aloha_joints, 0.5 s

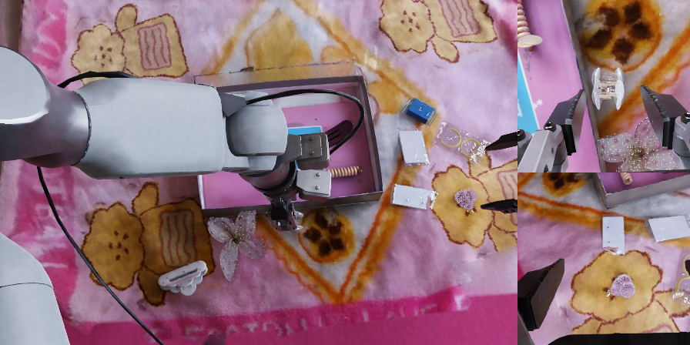R joints 5 26 -67 76 41 2 -53, 472 -250 132, 11 61 -79, 99 -17 0, 99. L joints -28 -67 102 -88 -61 29 23, 431 47 68, -1 -19 -98, -100 1 1, 46. Camera 94 94 1064, 38 1 -93, 2 -100 0
[-0.496, -1.163, 1.786, -1.538, -1.073, 0.510, 0.396, 0.46, 0.081, 0.458, -1.162, 1.332, 0.721, 0.032, -0.921, 0.99]

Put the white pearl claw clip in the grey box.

[-0.506, -1.234, 1.858, -1.507, -1.135, 0.486, 0.363, 0.46, 0.081, 0.458, -1.162, 1.332, 0.721, 0.032, -0.921, 1.00]
